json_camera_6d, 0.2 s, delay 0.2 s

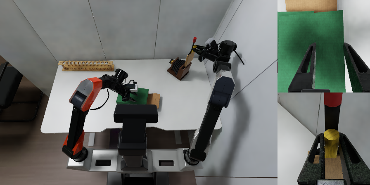R 333 -266 911, -67 -53 52, 69 -71 16, 17. L -20 35 983, 70 44 56, -17 87 -47, 37. Camera 986, -1 -48 -88
{"right": {"position": [0.333, -0.266, 0.911], "rotation": [-0.281, -0.464, -0.840, 0.685, -0.710, 0.163], "gripper": 0.017}, "left": {"position": [-0.020, 0.035, 0.983], "rotation": [0.690, -0.240, -0.683, -0.167, 0.865, -0.473], "gripper": 0.037}}

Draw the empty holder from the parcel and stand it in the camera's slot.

{"right": {"position": [0.328, -0.259, 0.916], "rotation": [-0.282, -0.447, -0.849, 0.679, -0.718, 0.153], "gripper": 0.000}, "left": {"position": [-0.020, 0.035, 0.982], "rotation": [0.689, -0.241, -0.683, -0.167, 0.865, -0.473], "gripper": 0.038}}
